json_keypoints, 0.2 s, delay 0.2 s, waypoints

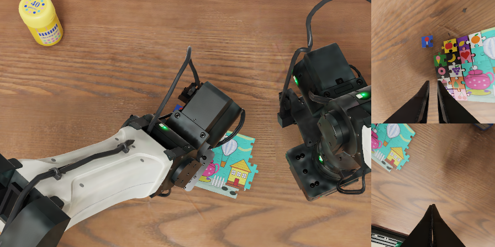R 260 -127 89, 7 5 -100, 45 -89 -2, 0. L 316 86 37, 44 14 -89, -43 -83 -35, 12. Camera 5 1 850, 39 7 -92, 6 -100 -5
{"right": {"points": [252.3, -133.5, 208.7, 256.0, -118.2, 89.3, 264.9, -136.1, 89.0]}, "left": {"points": [262.7, 69.1, 143.6, 308.6, 72.4, 31.6, 322.6, 99.4, 42.9]}}

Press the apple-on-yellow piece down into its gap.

{"right": {"points": [221.9, -109.7, 193.8, 260.4, -64.5, 89.1, 277.4, -74.3, 93.0]}, "left": {"points": [368.6, 41.9, 157.7, 365.0, 16.3, 37.8, 379.4, 64.2, 37.6]}}
